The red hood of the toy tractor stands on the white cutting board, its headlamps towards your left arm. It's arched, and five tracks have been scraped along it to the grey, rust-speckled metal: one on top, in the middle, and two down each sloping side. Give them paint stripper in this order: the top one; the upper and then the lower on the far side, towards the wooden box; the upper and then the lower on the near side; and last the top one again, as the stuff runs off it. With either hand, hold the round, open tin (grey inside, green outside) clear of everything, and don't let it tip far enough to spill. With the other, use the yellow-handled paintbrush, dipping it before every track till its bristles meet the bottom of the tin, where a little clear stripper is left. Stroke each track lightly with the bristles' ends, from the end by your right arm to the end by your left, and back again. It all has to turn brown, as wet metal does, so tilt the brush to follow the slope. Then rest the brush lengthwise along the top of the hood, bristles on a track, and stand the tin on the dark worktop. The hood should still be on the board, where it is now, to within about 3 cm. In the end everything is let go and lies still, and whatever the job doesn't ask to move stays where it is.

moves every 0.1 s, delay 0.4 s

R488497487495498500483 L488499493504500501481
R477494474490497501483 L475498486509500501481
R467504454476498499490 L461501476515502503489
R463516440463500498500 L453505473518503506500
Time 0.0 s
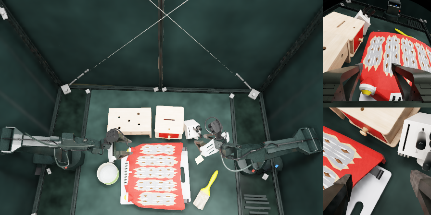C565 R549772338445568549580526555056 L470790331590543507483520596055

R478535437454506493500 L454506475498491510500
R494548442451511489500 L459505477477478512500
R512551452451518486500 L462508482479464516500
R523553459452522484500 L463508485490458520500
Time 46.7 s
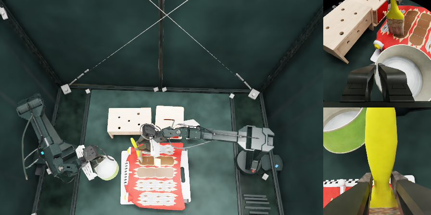C565 R478776329411541482489520597018 L440785318564565540449498586004

R560512496498499496490 L532494501498498498497
R561513496499499496490 L541494500
R560512497499499496490 L546495500
R560513498498499496490 L547495500
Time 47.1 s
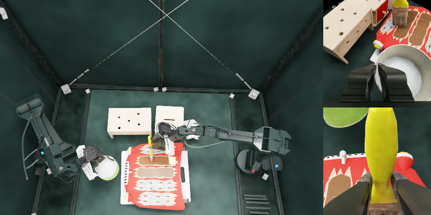C565 R497776331410541483491521597018 L442785318564565540448499586004

R557513497498499496490 L547495500
R553513498498499496490 L547494501499501498497
R534490498501500496490 L547493500499501497497
R516467498503500497490 L547492500499501497497
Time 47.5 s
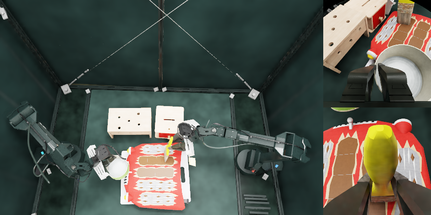C565 R518776330411541482491521597018 L456785319564566540447499585004

R497458490505499495490 L547492501499500497497
R486460482507498493490 L547491501499500497497
R479466473508498491490 L542494500499500498497
R476469471509500491490 L538497500500500499497
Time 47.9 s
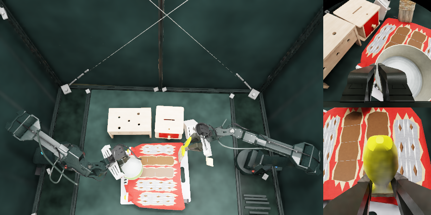C565 R532773330411543483492522597018 L470785319564566540448499585004

R472467467510501490490 L529501498500501500497
R470464464511501489490 L522501498500501501497
R466463463512501489490 L513497498
R464463464512501489490 L506494500
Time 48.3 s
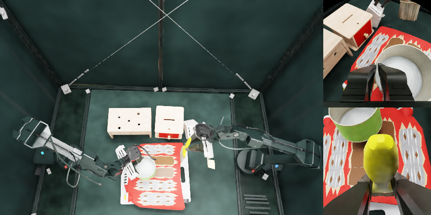C565 R529757323416552488495516599018 L487786319564566540448498585004

R456469470510501491490 L502492501498500498497
R450475475507502493490 L502491501498500497497
R447490489504502497490 L502491501498500497497
R449501500502502499490 L502491502499499497497
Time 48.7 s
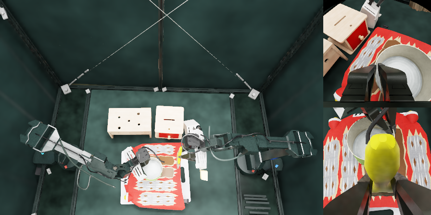C565 R521745312422563495499507600018 L491789318562567540449495586004

R464523502 L501492502
R479542504501501499490 L501493500
R489556500 L500495500
R495561498500500498490 L500497500
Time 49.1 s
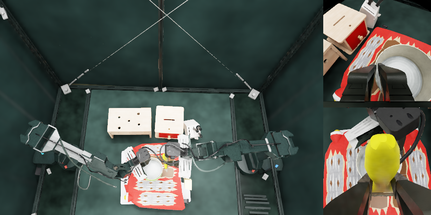C565 R506737306427568501501500600018 L492789318563567540449496586004

R498551498
R499545499
R498540499501500495490 L501498498
R498537499501500492490 L501496498
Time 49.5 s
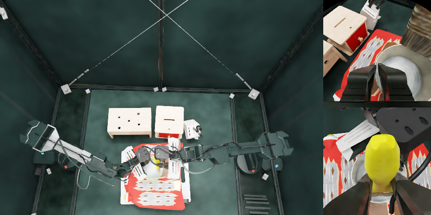C565 R499752306427568502502500600018 L492787318563566540449497586004

R498530500501500492490 L501497499
R498529500501500492490 L502497498
R498529499501500492490 L501497498
R498530499501501492490 L501497498
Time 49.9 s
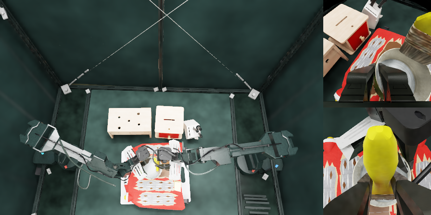C565 R499755306423564501502500600018 L492788319562567541448497585006

R498529499501500493490 L501497498
R498529499501500492490 L500499498
R498529500501501492490 L501498498
R498529500501501492490 L500498498
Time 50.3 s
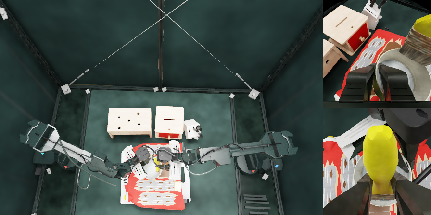C565 R499755306423564501501500600018 L492788319563566541448497585006

R497529500501500492490
R498529501501500492490 L500498499
R495511502501501493490
R493493504501502495490
R492480504501501495490
R493470504501501497490 L499502499
R496468502501500506490 L498508500500500503495
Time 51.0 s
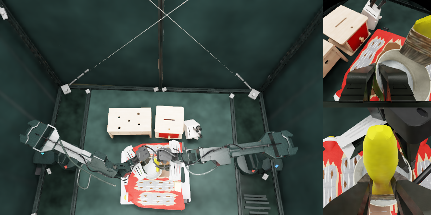C565 R499755306424565501501500600018 L492787319563566541448497586006

R498471499500500513490 L498509503500499503495
R492482499500499516490 L499509504500499503495
R486494499501499515490 L498509504501499503495
R487503498501499509490 L499507504
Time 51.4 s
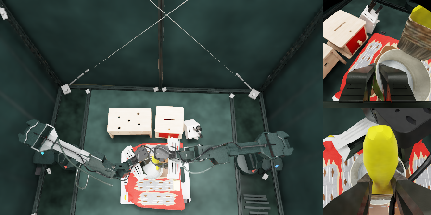C565 R499748307427568502503500600018 L493784317566564539449499586006

R493504498501500504490 L499506504
R497504498 L499504504
R498502497 L499503503
R498503496 L499503501
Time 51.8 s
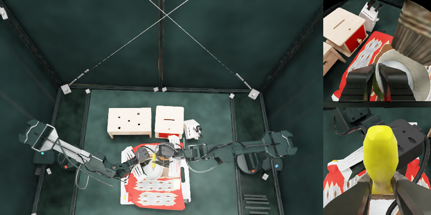C565 R496742307415553502502500600018 L492785317565565539449499586006

R498503496 L499502501
R498503496
R498504496
R498503498
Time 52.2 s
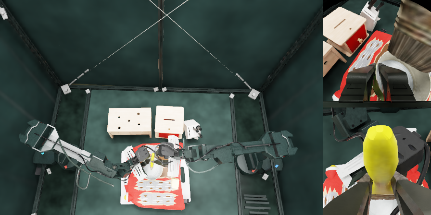C565 R496742308415553503503499600018 L492786318564566540449498586006

R499503499
R498503500
R498502501
hold
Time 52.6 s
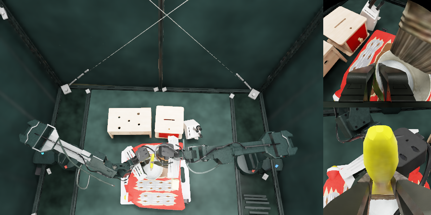C565 R496742307415552502502499600018 L492786318564566540449498586006

hold
hold
hold
hold
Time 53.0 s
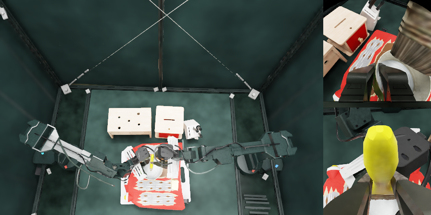C565 R495742307415553503502499600018 L492786318564566540449498586006

R500503501
R500507500
R501507500
R501507501
R501506500
R501503500
R502504500
R502505500
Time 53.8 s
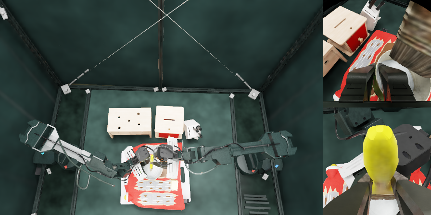C565 R495745307415553503502499600018 L492786318564566540449498586006

R503504501
R503503500
R503504501
R503503500
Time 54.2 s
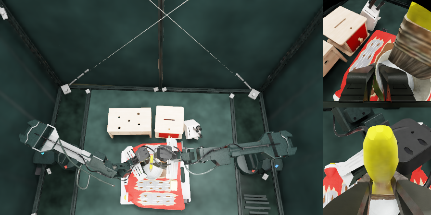C565 R494748307415553503503499600018 L492787318564566540449498586006

R503503500
R503503500
R503501500
R503501500
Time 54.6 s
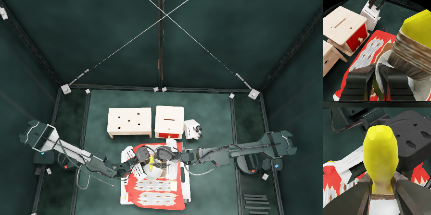C565 R494751307416554503503499600018 L492787318564566540449498586006

R503502499
R503502499
R503503499
R503503500
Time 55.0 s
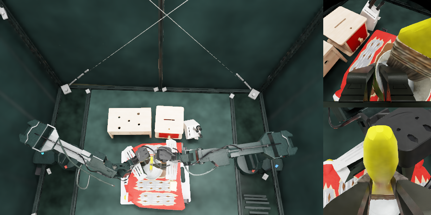C565 R495753307416553503503499600018 L492787318564566540449498586006

R503502499
R503502498
R503503499
R503503498
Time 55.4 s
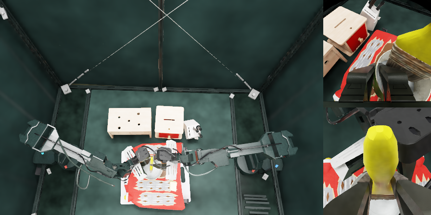C565 R495756307416554503503499600018 L492787318564566540449498586006

R502503498
R503504498
R503502499
R503501499
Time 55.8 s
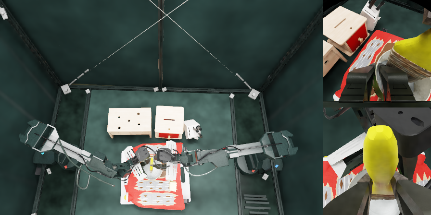C565 R495758307416553503503499600018 L492787318564566540449498586006

R503502498
R503503499
R503504499
R503503498
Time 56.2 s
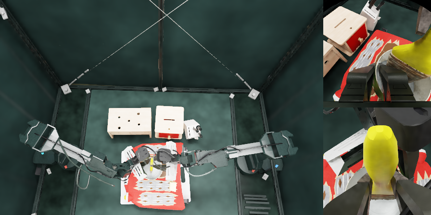C565 R495761307416553503503499600018 L492787318564566540449498586006

R502503498
R502503498
R502503498
R503503498
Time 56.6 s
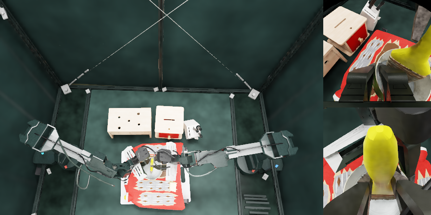C565 R495763308416553503503499600018 L492787318564566540449498586006

R502504498
R502504498
R500500500
R500500500
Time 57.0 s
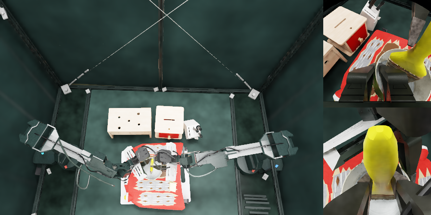C565 R495765308415553503503499600018 L492787318564566540449498586006

hold
hold
hold
R500475500500500503490 L500497500
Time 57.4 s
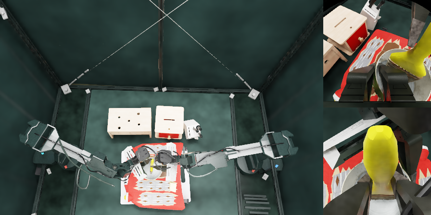C565 R495765308415552503503499600018 L492787318563566540448498586006

R499449500499500506490 L500497500
R499432502499501505490 L500496500
R500427504499501503490 L500496500
R507431503500500503490 L500496500
R512438504499500503490 L500497500
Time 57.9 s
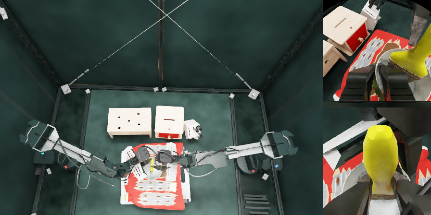C565 R494761307414552503503499600018 L492787318564566540449498586006

R529465509496500499490 L490497497499501499495
R544489514493500496490 L481496494499502499495
R544510530490500495490 L465500494
R536526541489500494490 L453504495
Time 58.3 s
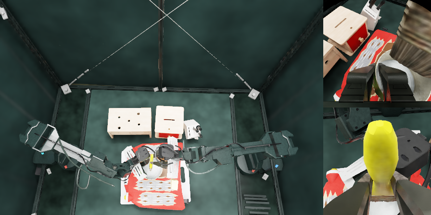C565 R496739307413550502502500600018 L492787318564566540449497586005

R521539552487501492490 L447506497
R510544554485500492490 L447506499
R505545552484500493490 L447507500
R505545550484500493490 L446507500501500502495
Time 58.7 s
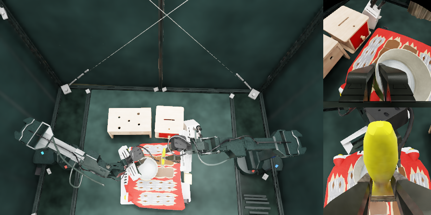C565 R508739313416554497500507600018 L485785317565565539450499587005

R505546549485499493490 L446508500502500503495
R506546548486499493490 L446508500502500503495
R506547538489499495490 L451507501
R507548528492500496490 L455508503
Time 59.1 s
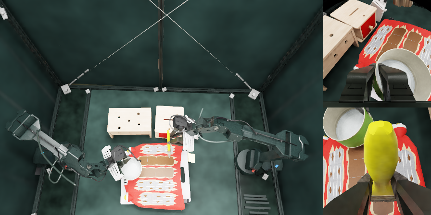C565 R512753332421560488501522598018 L466784317566565538450500587005

R505541511495500498490 L464507503502499502495
R503535499497500499490 L472507502
R501521495 L484507502
R500509496 L493506502502499502495
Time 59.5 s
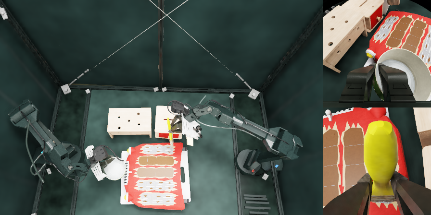C565 R514771349425563478502534594018 L447784318566565538450500587005

R500503495 L498506501
R500503496 L499506501
R500502495 L499505500
R500501496 L499506500503499501495
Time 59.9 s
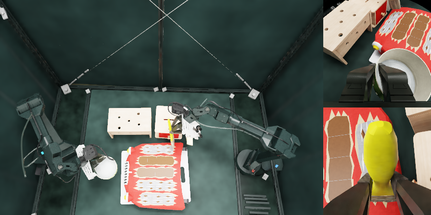C565 R515779350426563478503536593018 L440784318566565538450500586005

R499501496 L499505500
R500501498 L500504500
R500501498
hold
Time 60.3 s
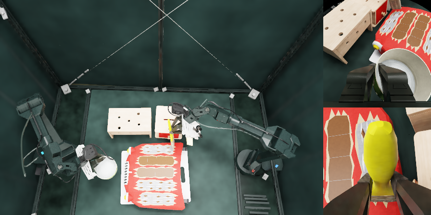C565 R515779349426563478503536593018 L440785318565565539448500586005

hold
hold
hold
hold
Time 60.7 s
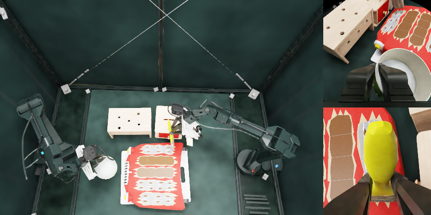C565 R515780349426563477502537593018 L440785318565565541448498586005

R500502499
R500503499
R500505498
R500505498
R499505498
R500504498
R500504499
R500504498
R500500500
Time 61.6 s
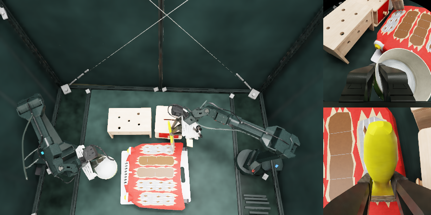C565 R515781348426563477502537593018 L440785318565565541448498586005

R500500500
hold
hold
R489498497501499501490 L499500500
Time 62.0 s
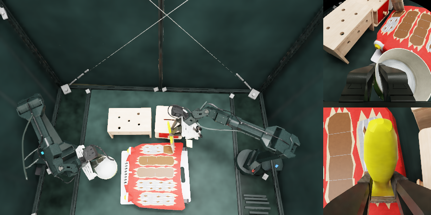C565 R515782348425562477502537593018 L440785318565565541448498586005

R478495495501498502490 L500499500
R463495494502498502490
R453494496
R449493496
R448491498
R448489501501501503490
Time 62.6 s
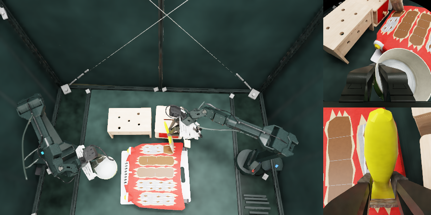C565 R511782347426562477501537593018 L440785318565565540449498586005

R449487501501501504490
R456488502502501503490
R464487502502500503490
R481488505501504510490
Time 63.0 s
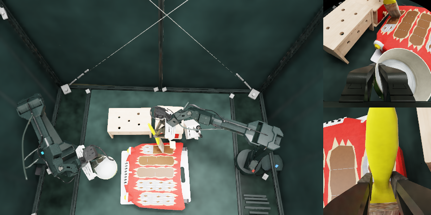C565 R492783346426563476501537593018 L440785318565565540449498586005

R494488507501507517490
R501489504500509521490
R502487500499509522490
R501488499498508520490
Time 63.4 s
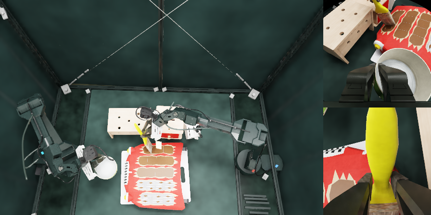C565 R480782346425562476500536593018 L440785318565565540449498586005

R501488497497507518490
R514492502497506511490
R528495507496505506490
R548497506497503502490 L509497500498500499495
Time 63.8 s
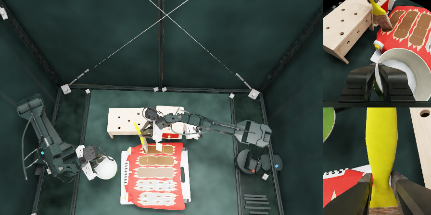C565 R479781346410541484498534594018 L440785318565565540449498586005

R562500503 L518494500497499498495
R569500501 L531495502496498497495
R571503500500500499490 L540496503497499496495
R571503500 L544497504497500496495
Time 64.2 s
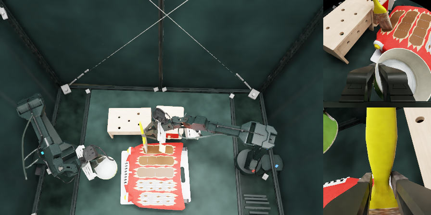C565 R487782347406532488501537593018 L441785318565565540449499586005

R571504500500500498490 L545496503496500495495
R567505500 L544497503496500495495
R563505500499500498490 L544495502497501495495
R541486506502500498490 L545494502497501495495
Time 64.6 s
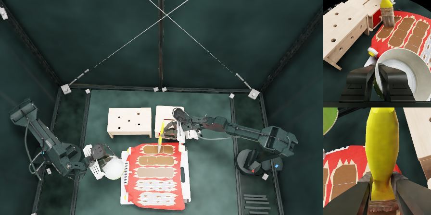C565 R511782347406532488501537593018 L453784319566565538447504585005

R521466513504501497490 L544494503497501496495
R502454498508500496490 L544494503497501495495
R492448483511499495490 L544493503496500495495
R484451468513498494490 L540497502497501496495
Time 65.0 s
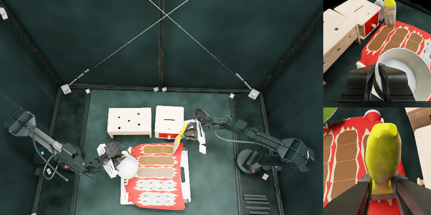C565 R532781347407534489502537593018 L468784319569564535448510585005

R481454463514498494490 L535500501498501497495
R478458463515498494490 L526503500499501499495
R477460463515498494490 L519503499
R477460462515498494490 L511499500
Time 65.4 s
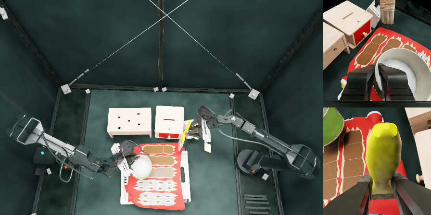C565 R531767342410542490504531595018 L483785320571563533448514584005

R478460461515498494490 L505496501
R478460461514498494490 L501493502
R478459461513499495490 L500493502
R470465467510500496490 L500493502
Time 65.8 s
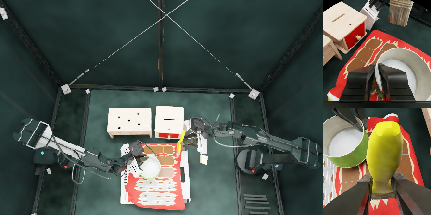C565 R524755327415553494504517598018 L490788319570563532449513585005

R462469471508500498490 L500493502
R455483486505501499490 L500493502
R452495496502502500490 L500494501
R459502500500502500490 L500497501
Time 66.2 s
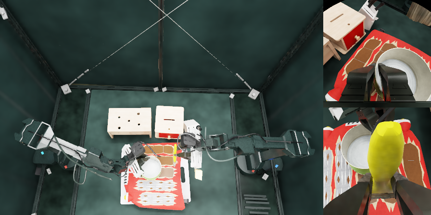C565 R516744312421561499502503600018 L491788319570563532449513585005

R467505501500501500490
R481499504
R491494506
R496489507500502504490
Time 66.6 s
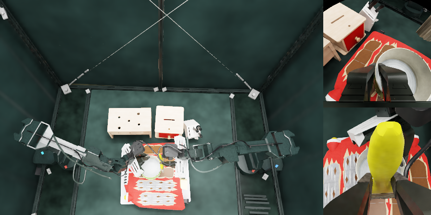C565 R501744306424565501501499600018 L491787320571563532449515585005

R497488508500502504490
R497489507500502503490
R498488507500502503490
R499492507
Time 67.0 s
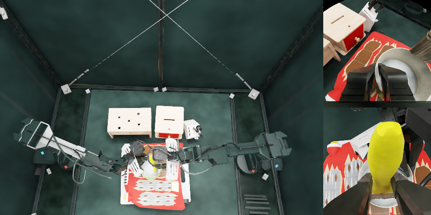C565 R497747305425566501500499600018 L491786320571562532449515585005

R499495504
R500498502
R500497500
R500498501
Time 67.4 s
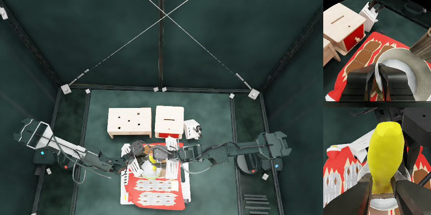C565 R496745306424565501501499600018 L491786320571562532449515585005

hold
hold
hold
hold
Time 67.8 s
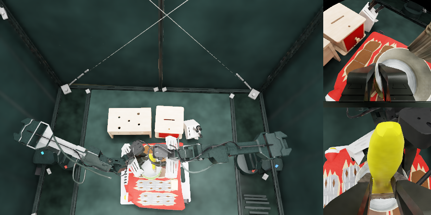C565 R496744307424564502502499600018 L491786320572562532449515585005

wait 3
R498506503500500504490
R495511506500500508490
R496528504500500506490
R499541502500500504490
R501545499
R502542498501499499490
R502534499
R502529500
